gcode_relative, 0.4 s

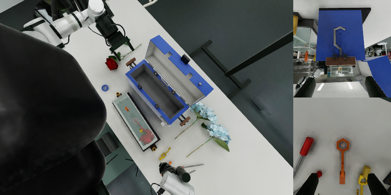R 172 -382 54, -1 0 -100, -36 93 1, 81. L 336 267 219, 8 -84 -53, 100 9 0, 82. Camera 202 -124 894, 12 18 -98, 82 -58 0

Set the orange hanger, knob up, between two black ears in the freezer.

T1 G91 G1 X-0.4 Y0.0 Z-17.2 A-0.1 B-0.5 C-0.6 S46.0
T2 G91 G1 X0.0 Y0.0 Z0.0 A0.0 B0.0 C0.0 S82.5
